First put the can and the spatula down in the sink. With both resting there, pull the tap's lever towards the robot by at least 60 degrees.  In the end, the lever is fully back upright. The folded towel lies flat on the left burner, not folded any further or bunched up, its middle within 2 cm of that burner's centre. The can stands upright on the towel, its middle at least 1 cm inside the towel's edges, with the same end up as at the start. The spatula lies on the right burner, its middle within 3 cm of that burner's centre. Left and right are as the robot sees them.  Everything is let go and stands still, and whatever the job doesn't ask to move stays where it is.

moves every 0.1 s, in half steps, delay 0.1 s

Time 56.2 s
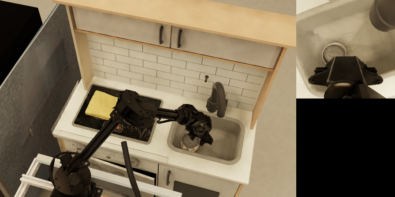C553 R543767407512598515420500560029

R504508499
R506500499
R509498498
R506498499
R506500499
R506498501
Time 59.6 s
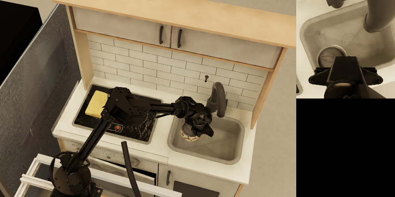C553 R540753408513598516418501557006

R392470557502480498495
R390476557502480498495
R392474555505480497495
R392476555505480497495
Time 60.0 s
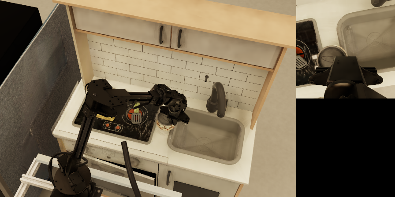C553 R519750417508598516411500545006

R391478555503482496495
R389478554505480497495
R387480554504478499495
R389478552504480499495
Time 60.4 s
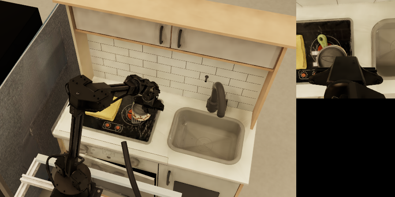C553 R499749427506598517405501532006

R387480552504480499495
R387480552504478499495
R396500546504480499495
R410520539506484501495
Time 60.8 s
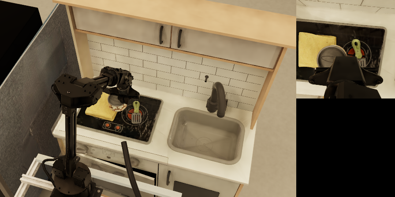C553 R479748436505598518402501518006

R446532524504492501494
R474538507
R490522500
R496506499
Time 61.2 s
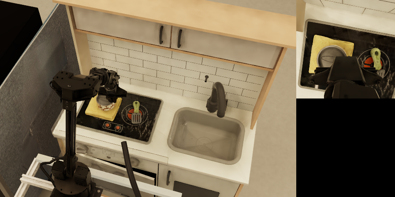C553 R470754440504598520401502511006

R496500499502504502516
R496498499502504500516
R496498499500504500511
R494496499
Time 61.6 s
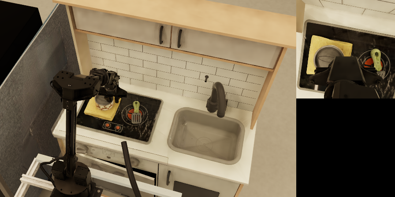C553 R471755441504598521401502511020

R495498497
R496498497
R496496499
R496498499
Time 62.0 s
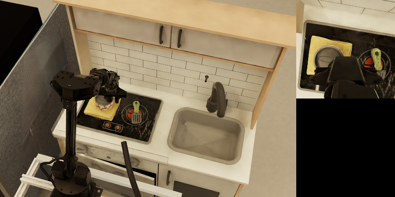C553 R471755441504598521401502513020

hold
hold
hold
R500470500
R502444500
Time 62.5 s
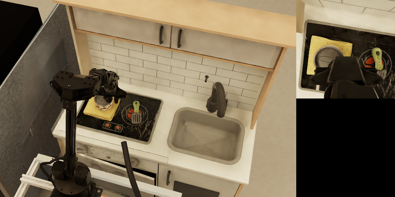C553 R470755440504598520401501513020

R511422488
R523410478
R527424479506502499500
R525446479
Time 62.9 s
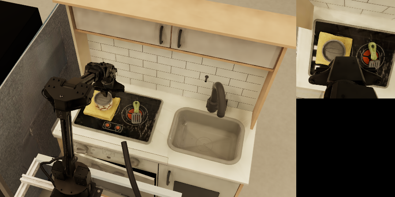C553 R469741437503598520401500513020

R519472488
R513486497
R509494498
R508494500
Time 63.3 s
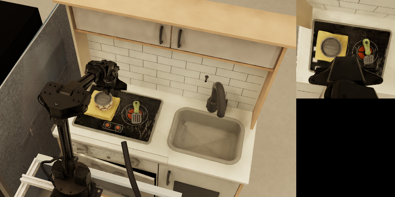C553 R471737435504598520401501515020

R508494500
R508496500
R506496499
R502496500
hold
